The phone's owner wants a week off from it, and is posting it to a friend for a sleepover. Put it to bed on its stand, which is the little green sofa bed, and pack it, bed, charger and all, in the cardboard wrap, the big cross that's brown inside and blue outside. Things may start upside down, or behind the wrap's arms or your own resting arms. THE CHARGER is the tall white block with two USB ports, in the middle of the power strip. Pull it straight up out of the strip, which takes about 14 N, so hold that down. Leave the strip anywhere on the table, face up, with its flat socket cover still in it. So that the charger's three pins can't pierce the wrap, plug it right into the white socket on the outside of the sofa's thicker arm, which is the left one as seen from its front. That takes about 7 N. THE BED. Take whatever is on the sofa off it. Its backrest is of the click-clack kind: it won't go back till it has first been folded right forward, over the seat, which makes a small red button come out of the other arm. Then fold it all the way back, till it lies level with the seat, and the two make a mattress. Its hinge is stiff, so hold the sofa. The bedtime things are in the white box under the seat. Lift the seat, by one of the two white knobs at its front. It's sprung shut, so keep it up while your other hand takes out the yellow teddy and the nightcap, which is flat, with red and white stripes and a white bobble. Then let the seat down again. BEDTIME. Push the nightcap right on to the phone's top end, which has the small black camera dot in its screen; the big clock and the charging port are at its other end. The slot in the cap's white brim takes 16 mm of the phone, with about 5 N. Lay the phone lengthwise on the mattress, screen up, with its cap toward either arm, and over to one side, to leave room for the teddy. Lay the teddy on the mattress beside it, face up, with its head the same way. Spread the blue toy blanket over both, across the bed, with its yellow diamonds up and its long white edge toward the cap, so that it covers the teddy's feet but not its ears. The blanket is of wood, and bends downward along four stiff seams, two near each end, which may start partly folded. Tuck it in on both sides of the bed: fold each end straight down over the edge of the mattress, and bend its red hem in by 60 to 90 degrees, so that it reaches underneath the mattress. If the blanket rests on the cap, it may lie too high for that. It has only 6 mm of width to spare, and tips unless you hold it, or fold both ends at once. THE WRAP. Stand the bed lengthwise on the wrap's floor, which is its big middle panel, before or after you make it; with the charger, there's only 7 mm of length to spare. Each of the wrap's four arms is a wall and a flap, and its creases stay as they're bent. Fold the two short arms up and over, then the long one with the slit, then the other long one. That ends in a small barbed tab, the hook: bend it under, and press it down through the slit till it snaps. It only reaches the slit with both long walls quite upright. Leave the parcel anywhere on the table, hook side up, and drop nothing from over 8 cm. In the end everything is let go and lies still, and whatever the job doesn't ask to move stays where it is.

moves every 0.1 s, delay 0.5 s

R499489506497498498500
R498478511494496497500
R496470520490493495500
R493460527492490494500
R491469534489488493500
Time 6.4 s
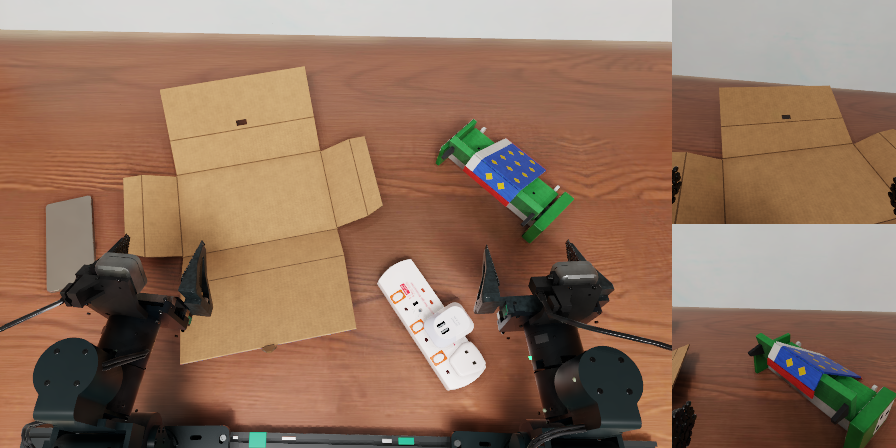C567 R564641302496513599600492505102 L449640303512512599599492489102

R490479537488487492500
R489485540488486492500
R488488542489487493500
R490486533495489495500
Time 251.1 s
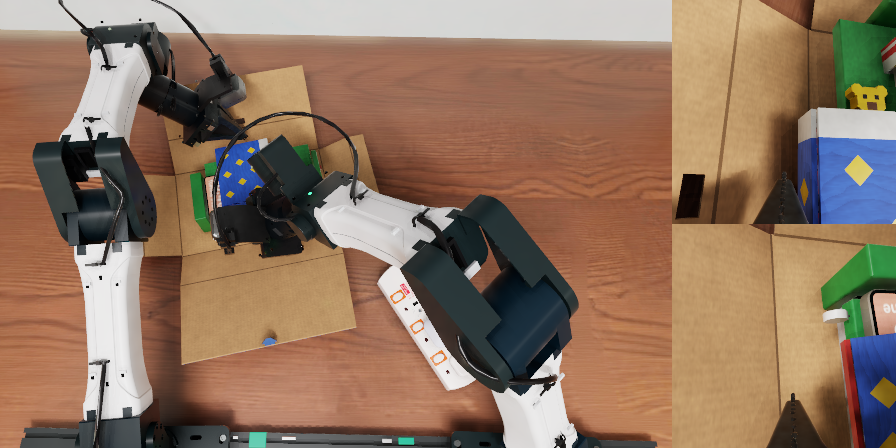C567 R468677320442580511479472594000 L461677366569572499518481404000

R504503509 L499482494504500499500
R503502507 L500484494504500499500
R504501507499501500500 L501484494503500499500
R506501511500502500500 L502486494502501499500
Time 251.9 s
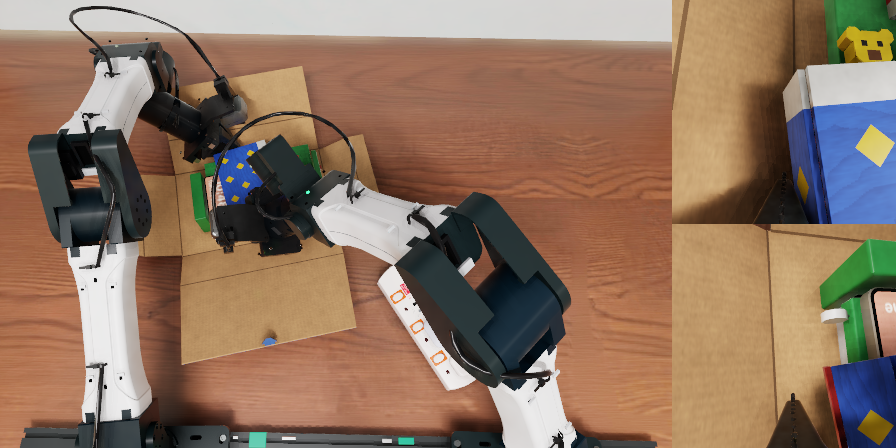C567 R467678321442581511479472594000 L460683361568573496516480403000

R506503514502502499500 L504486497501501499500
R506502514502502499500 L503485498
R506501513502502500500 L503484498503501499500
R506500513 L503484498
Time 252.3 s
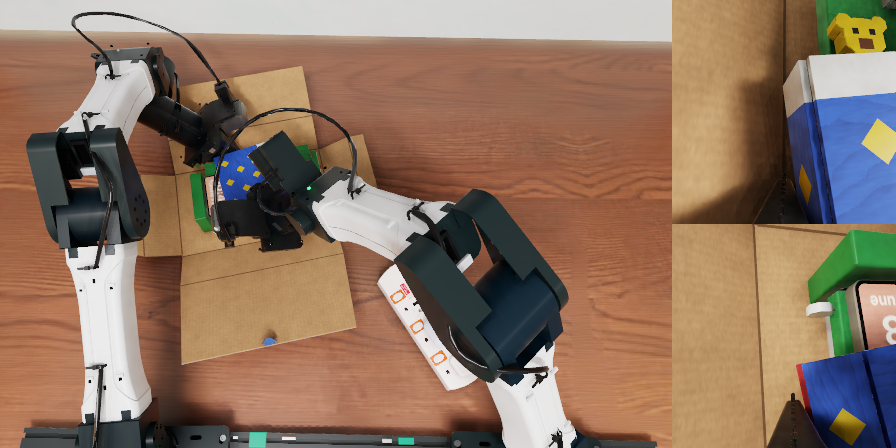C567 R468678323442581512480472594000 L461685360568573495516479404000

R505500513 L503484498
R505501514 L503484498
R505500514502501500500 L503484497
R505499514 L503485497
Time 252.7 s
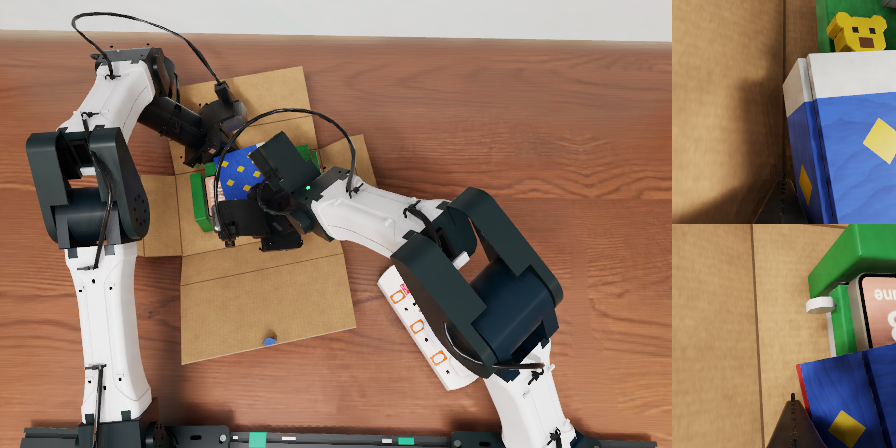C567 R468680323442581512480473594000 L461685360568573495516479404000

R505499514 L503485497
R505498514 L504485497
R505499514 L504484497
R507498517503501500500 L504485496
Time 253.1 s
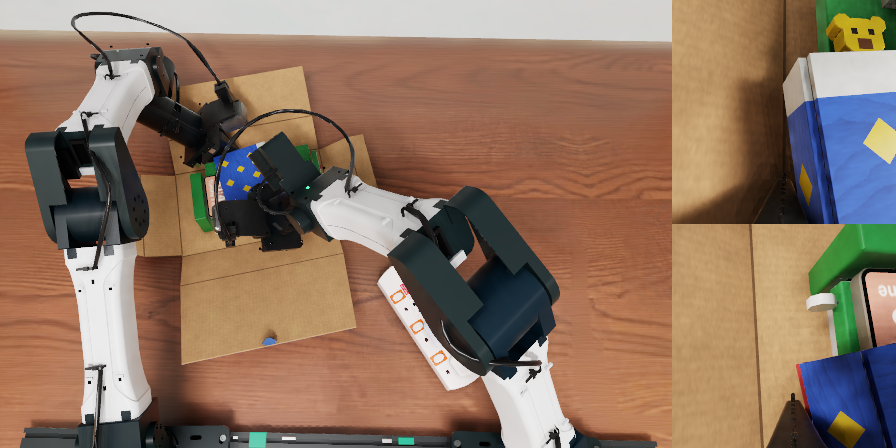C567 R467681324443581511480473594000 L460685360568574496516479404000

R508496521504502499500 L505486495501501499500
R509495522504503499500 L505487494
R509494524505503499500 L506487494
R507493521506503500500 L503492493498501499500
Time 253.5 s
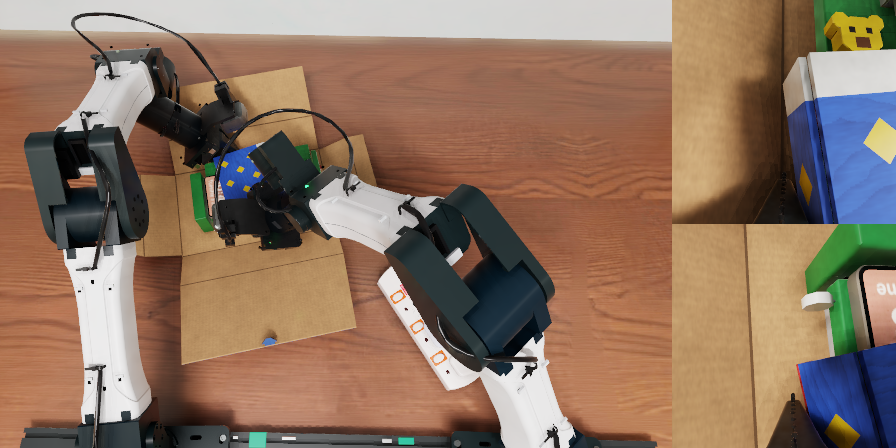C567 R467682325443581511480473594000 L460685359568574496516479404000

R503492519506502500500 L501497492497500499500
R504492518506502500500 L501497493497500499500
R504492518506502500500 L502497493497500498500
R504492518505502500500 L502496493497500498500
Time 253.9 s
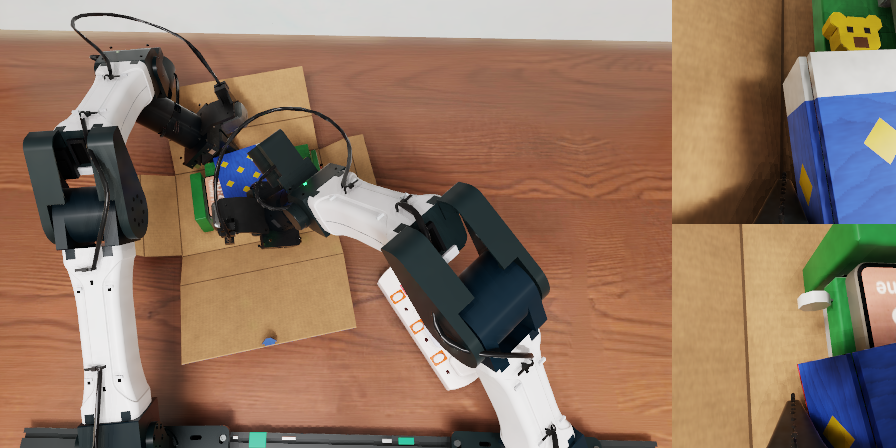C567 R467682325443581510480474595000 L460684359567574496516480403000

R504492518505502500500 L502496493497500498500
R505490511504501501500 L502490496500500498500
R506488506504500501500 L502485499502500497500
R507488502503500501500 L503482501504500496500
R507487500 L503479502505500496500
R506487498502499501500 L502479503506500496500
R506487495 L501478505507500496500
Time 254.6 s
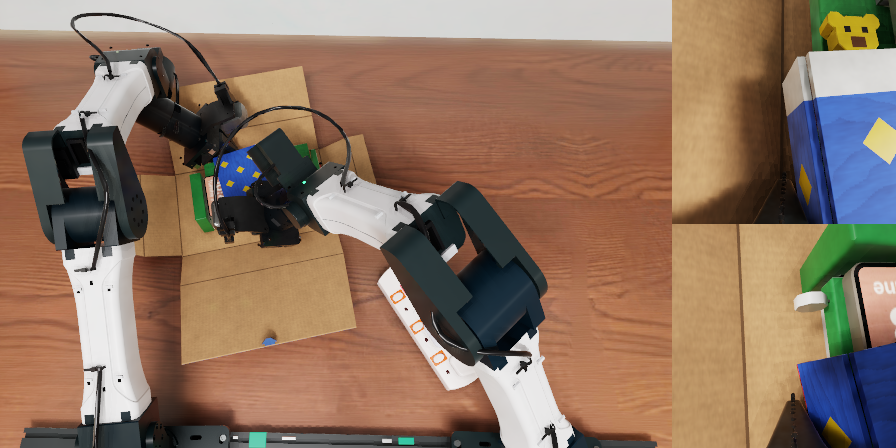C567 R467683326443582510480474595000 L460685359567574496516480403000

R504486493 L500477507508500496500
R505486493 L500477506508500496500
R503486495502499501500 L499479505507500496500
R501487495 L498482505506499497500
R501487496 L498482504505499497500
R502487496 L498483503505499497500
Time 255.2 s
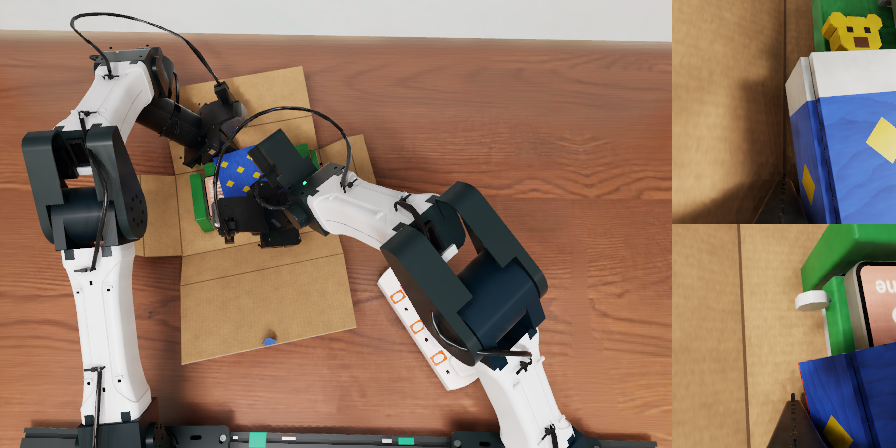C567 R467683325443582510480474595000 L460685360567574497516482403000

R503487497 L498483503505499497500
R503487498 L498483503504499497500
R503488498 L498483502504499497500
R503487498 L498483503504499497500
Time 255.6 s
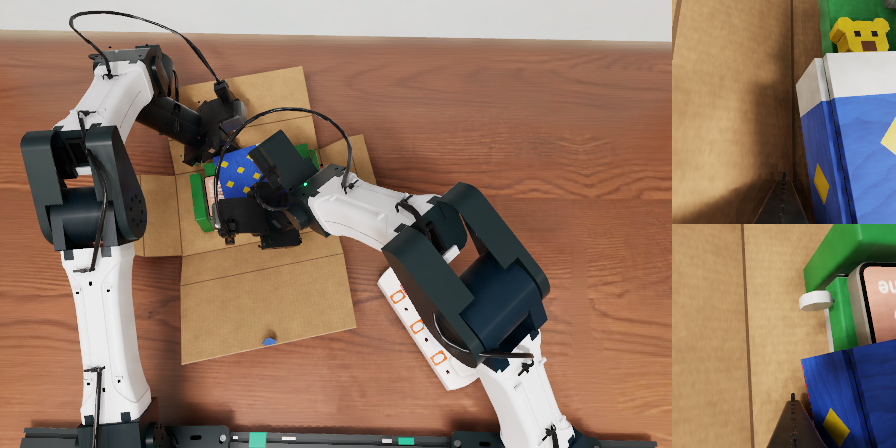C567 R467682325443581510480474595000 L460684361567574499516485402000

R503487498 L498483502504499497500
R503487497 L498483502504499497500
R503487498 L498483502504499497500
R503487498 L498483502504499497500
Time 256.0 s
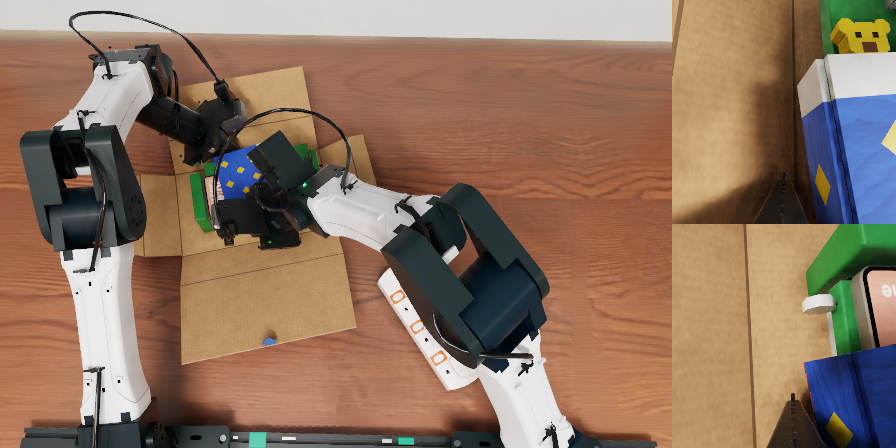C567 R467682325443581510480474594000 L460684361567574500516485402000

R503488497 L498483502504499497500
R503487498 L499484502503499497500
R503487498 L500487502503500497500
R503487498 L502493501
R503487498 L502497500
R503487498 L501498500
R503489497 L501498499
R503494497 L501498499
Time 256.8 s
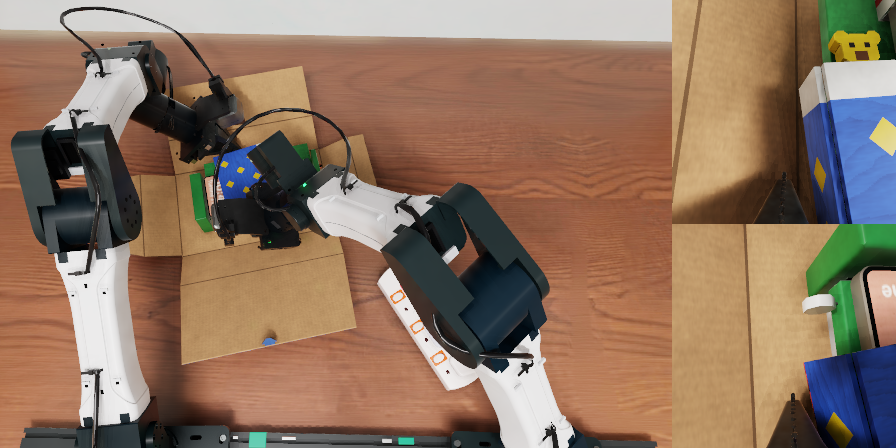C567 R467682325443581510480474594000 L459681362568573503517488402000

R503500498 L501498499
R503504497 L501498499
R503503498 L501498500
R503504498 L501498500
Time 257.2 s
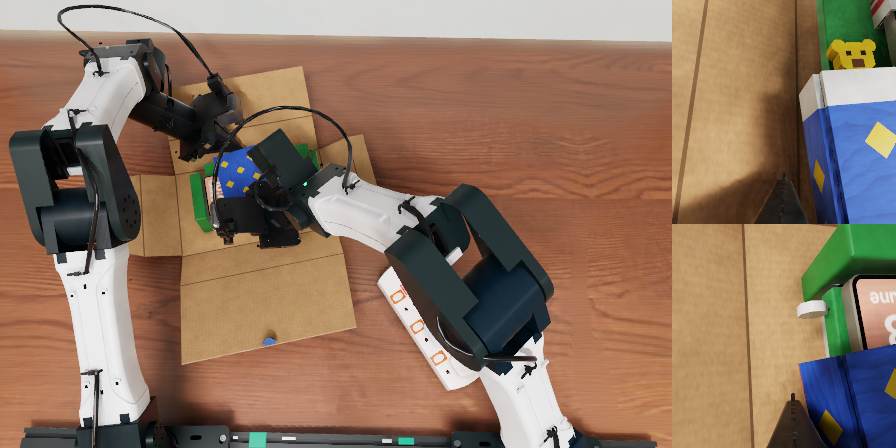C567 R467679325442580511480472594000 L460680362569573503517488402000

R503503498 L501498500
R503503498 L500498500
R503503498 L500498500
R504504498 L505501501501503499500
R505505498500501499500 L510505501502506498500
R505505498 L514505503504509498500
R504503500501503500500 L517508503505512497500
R502500501502503500500 L516514500503511497500
R502500500501504500500 L517520496500510497500
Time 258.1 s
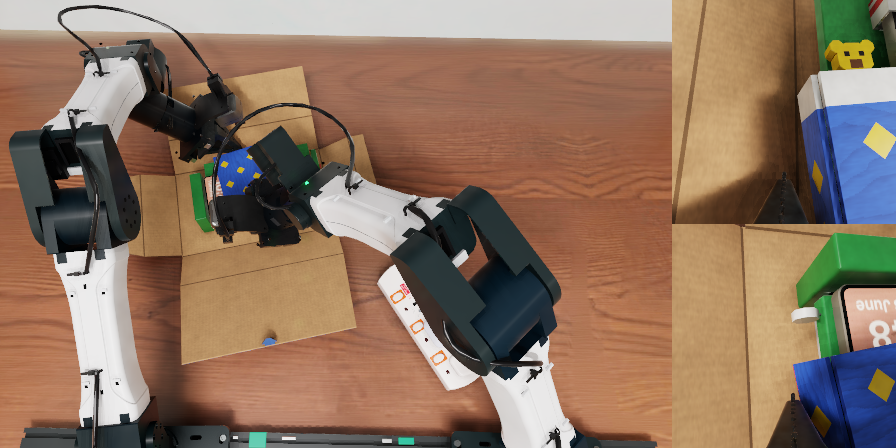C567 R467679325442580512480472594000 L460680362569572503516489402000

R502500499500504500500 L514522492496507499500
R501500499499504500500 L512520491495505500500
R501500499499503500500 L510520490493503501500
L508521488492502501500
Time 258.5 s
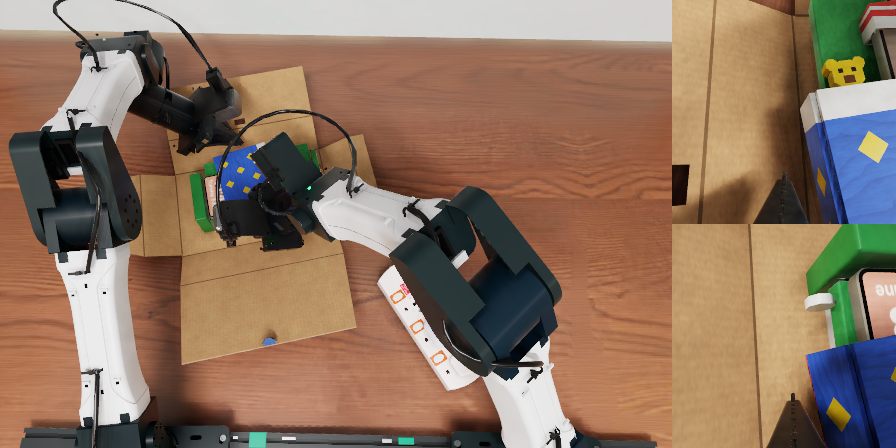C567 R468681324442581513481472594000 L461677364570571503509496400000

R499501501 L508524487491502501500
R498502502 L509526485490503501500
R497503504 L509527484490503502500
R497504506 L509527486491503502500
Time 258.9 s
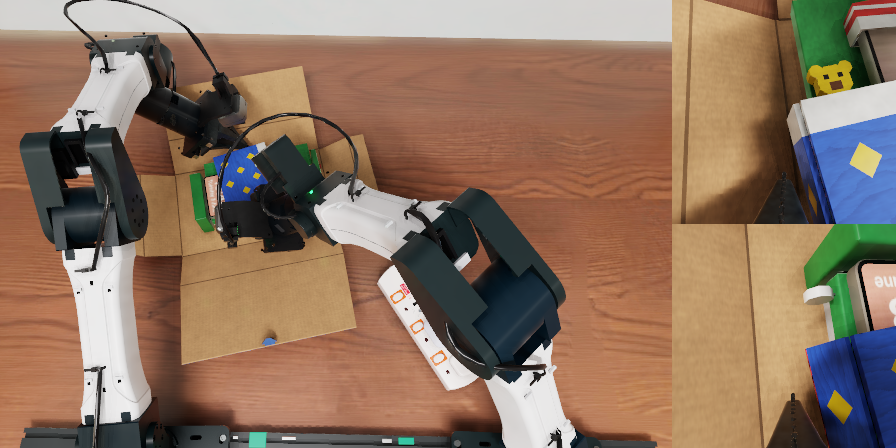C567 R469681324443581514483471594000 L463678362571570499504495400000

R496504507 L506520491494502501500
R496504507 L503512496497501500500
R499505513501503500500 L505520491494502501500
R502505518502504500500 L508527487491503502500
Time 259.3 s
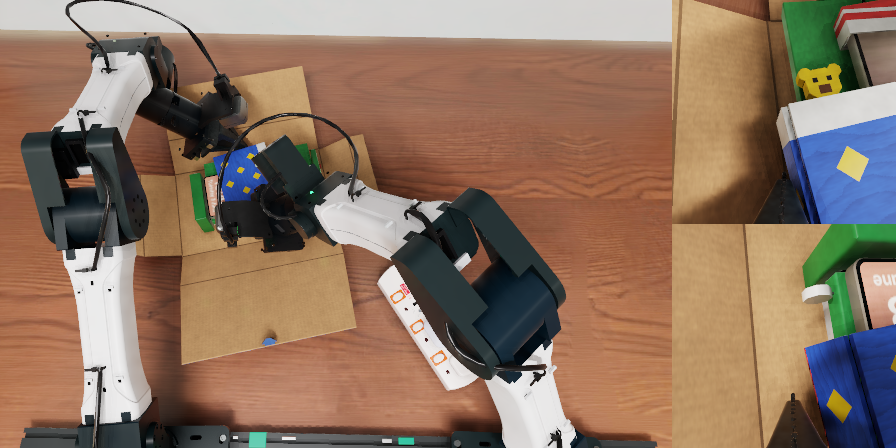C567 R469681324443581515483471594000 L463679361571570497504492400000

R502505519502505499500 L508527487491503502500
R502506519501504499500 L508527487491502502500
R501507518501504499500 L507526489493502502500
R502508517500504499500 L507525489493502502500
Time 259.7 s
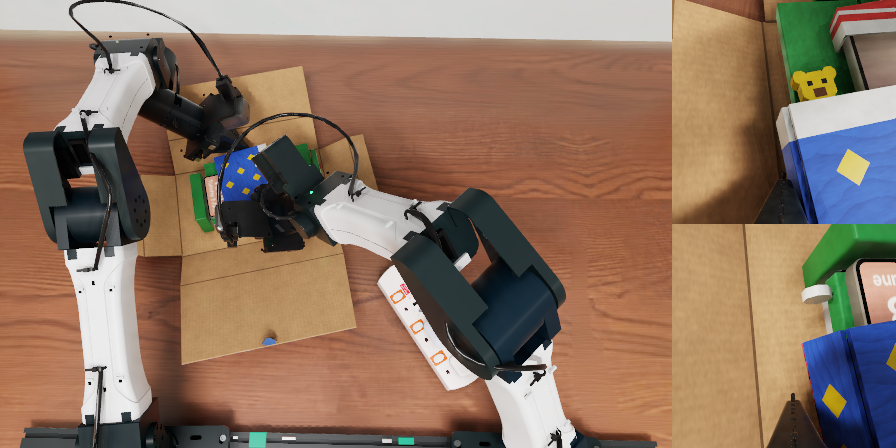C567 R469681324443581515483471594000 L464679360571570497504492400000

R502509517500504499500 L507523489492502502500
R503510517500504499500 L507522489492502502500
R504509520501504499500 L508522488492502502500
R504508522501504499500 L508523488492503502500
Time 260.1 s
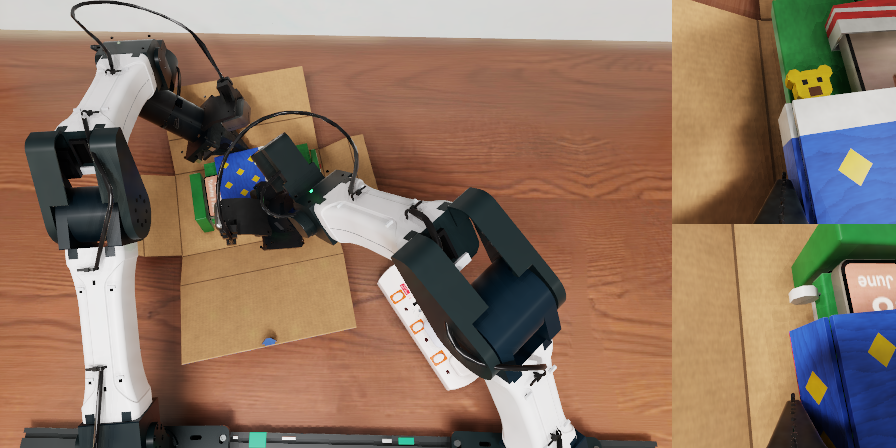C567 R468680325443580517484469594000 L464680360571570496504490401000

R504508524502505499500 L508523487491503502500
R504507524502505499500 L509523487491503502500
R502503517502504499500 L507517491494502501500
R500499512501503500500 L504510495497502500500
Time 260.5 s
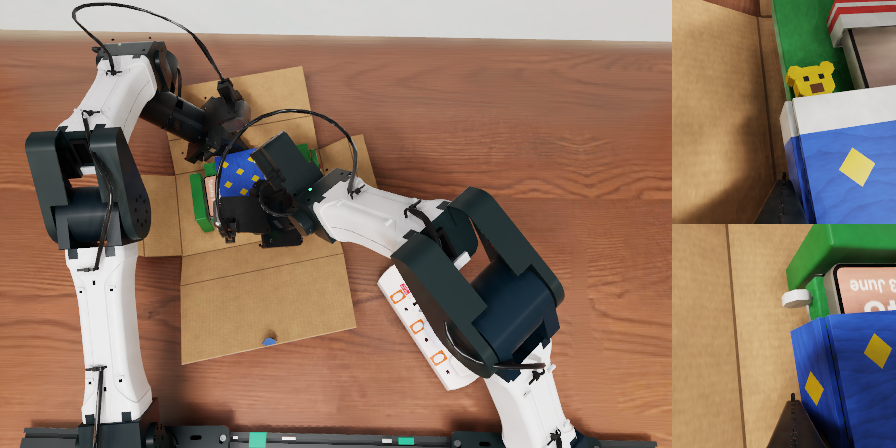C567 R468680326443580517485469594000 L464680360571570496504490401000

R500499512501503500500 L504510494496502500500
R500500512501503500500 L505511494496502500500
R500500513501503500500 L505511494496502500500
R500500513501503500500 L505511494496502500500
